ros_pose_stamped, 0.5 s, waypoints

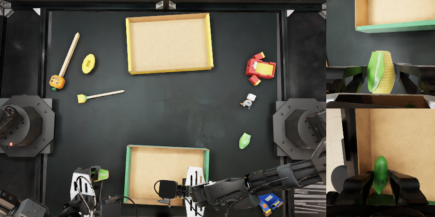R -218 -72 34, -26 25 -93, 96 -5 -28, 26. L -148 196 109, 37 -25 -89, -92 2 -39, 39. Camera 1 3 847, 7 0 -100, 1 -100 0
right_pose: {position: {x: -0.2176, y: -0.0724, z: 0.0338}, orientation: {x: -0.724, y: -0.665, z: 0.009, w: 0.184}}
right_gripper: {position: 0.0261}
left_pose: {position: {x: -0.1482, y: 0.1955, z: 0.1093}, orientation: {x: -0.662, y: 0.714, z: -0.223, w: 0.052}}
left_gripper: {position: 0.0388}

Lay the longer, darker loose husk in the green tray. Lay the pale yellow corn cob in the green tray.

right_pose: {position: {x: -0.2209, y: -0.0737, z: 0.0191}, orientation: {x: -0.723, y: -0.666, z: 0.011, w: 0.183}}
right_gripper: {position: 0.0136}
left_pose: {position: {x: -0.1479, y: 0.1956, z: 0.1091}, orientation: {x: -0.662, y: 0.714, z: -0.223, w: 0.053}}
left_gripper: {position: 0.0278}
